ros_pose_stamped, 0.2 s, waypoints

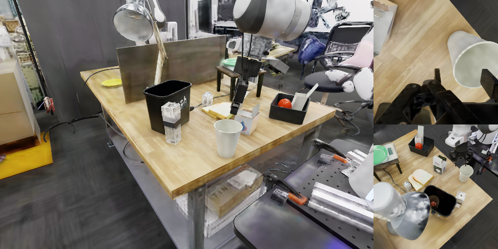R 400 76 151, 6 24 -97, -66 74 14, 57. Camera -19 564 447, 71 -50 -49, -59 -81 -2
pose: {position: {x: 0.3996, y: 0.0762, z: 0.1510}, orientation: {x: -0.347, y: 0.930, z: 0.103, w: 0.069}}
gripper: {position: 0.0568}

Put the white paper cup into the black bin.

pose: {position: {x: 0.4050, y: 0.0833, z: 0.1239}, orientation: {x: -0.348, y: 0.929, z: 0.101, w: 0.074}}
gripper: {position: 0.0403}
